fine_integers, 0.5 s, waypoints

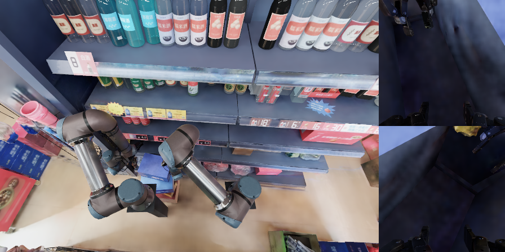R 437 215 -478, 92 39 -1, -22 53 82, 53. L 450 397 -481, 82 -55 -15, 3 31 -95, 52. Camera -196 -11 729, 55 1 -83, -2 -100 -2
43712,21497,-47836,4639,16185,10569,5264,45009,39672,-48053,-6639,18158,-13354,5211

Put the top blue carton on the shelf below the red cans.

44373,21886,-49151,4772,16261,10443,5231,45863,39272,-49126,-6449,18053,-13450,5254
